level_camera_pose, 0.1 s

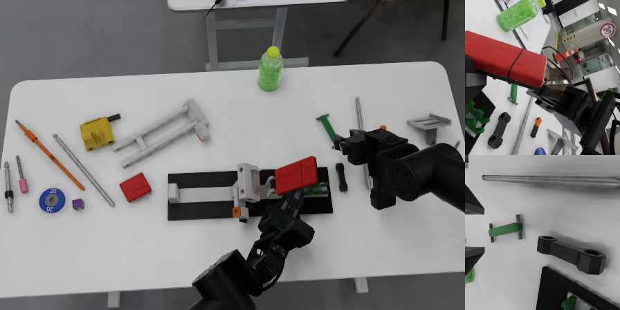R 275 1028 451, -23 78 59, -95 -5 -30, 36. L 146 1016 309, 43 24 87, 80 34 -49, 0. Camera 1107, 0 93 37, 100 0 0
R569757363477578559405495470036 L537754327543524587580534451000

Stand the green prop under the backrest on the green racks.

R569763366475577559408500461035 L537754327543524587581534451000
